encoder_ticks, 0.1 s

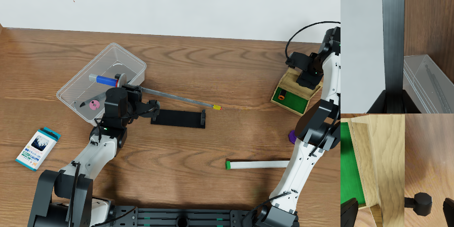R joints -20 148 141 -65 4 -83, 528 -460 98, 28 -17 -95, 83 -45 32, 79. L joints -10 81 34 19 5 91, 397 168 171, 87 -23 -44, -44 9 -90, 14. Camera -23 57 933, 41 0 -91, 4 -100 2
1821,3728,3654,1303,2093,1107,79,1931,2967,2439,2269,2108,3082,14

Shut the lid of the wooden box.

1821,3752,3664,1313,2085,1106,80,1929,2968,2438,2271,2113,3080,0
